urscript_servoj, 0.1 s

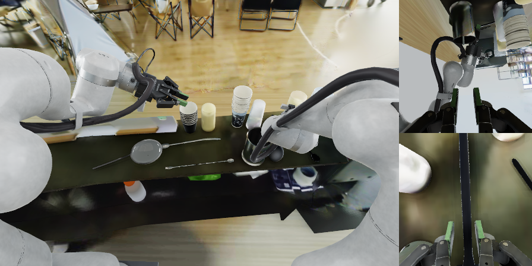R joints -11 26 9 -131 16 177 -8, 609 -339 53, 35 5 -94, -15 -98 -11, 36. L joints 4 4 -5 -119 -65 103 -54, 541 83 357, -3 -88 -47, 100 -7 7, 26. Camera -5 -6 868, 61 4 -79, 4 -100 -2
servoj([-0.1893, 0.4524, 0.1494, -2.2896, 0.2821, 3.0881, -0.1333]) # right
rq_move(154) # right
servoj([0.0732, 0.0634, -0.0835, -2.0721, -1.1318, 1.8036, -0.9423]) # left
rq_move(181) # left

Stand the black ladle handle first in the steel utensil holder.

servoj([-0.1790, 0.4552, 0.1397, -2.2987, 0.2773, 3.1213, -0.1329]) # right
rq_move(255) # right
rq_move(183) # left
